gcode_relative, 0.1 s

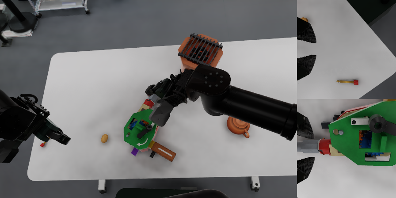R 524 54 65, 26 42 -87, 43 75 50, 39. L 360 374 102, 6 -5 -100, 60 80 0, 27. Camera 155 -3 854, 42 9 -90, 3 -100 -9

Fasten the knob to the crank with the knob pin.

T1 G91 G1 X0.0 Y0.0 Z0.0 A0.0 B0.0 C0.0 S39.9
T2 G91 G1 X2.0 Y13.3 Z-0.2 A0.1 B0.4 C-0.6 S26.8
